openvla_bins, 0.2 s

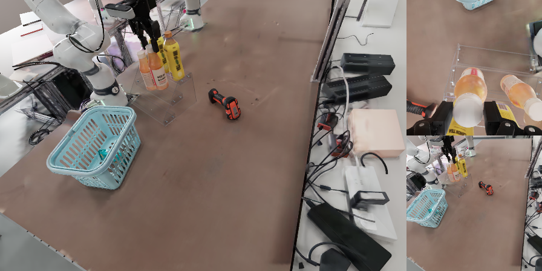R -213 -356 840, 11 65 75, -82 -37 44, 39. Camera 718, -11 -65 -75

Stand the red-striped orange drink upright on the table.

128 128 127 128 128 128 0
